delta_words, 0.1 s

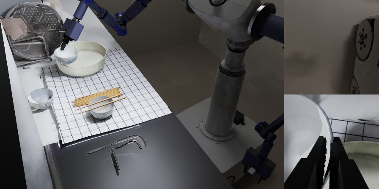R -410 722 1282, -46 72 -51, -56 21 80, 3. L 591 1298 905, -11 99 -8, -63 -1 78, 82. Base. Camera 893, 0 63 78, 100 0 0

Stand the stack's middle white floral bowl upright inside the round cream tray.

R right 21 away 51 cw 1 close 3 L right 0
